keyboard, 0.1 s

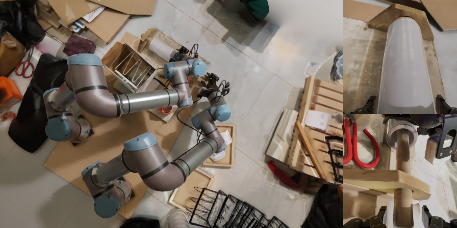R 206 1139 307, -15 64 75, 43 -64 63, 56. L 16 1148 437, -38 79 49, 54 -24 81, 88. Camera 1204, 0 100 8, 100 0 0

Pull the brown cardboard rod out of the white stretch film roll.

R> x40 L> x40
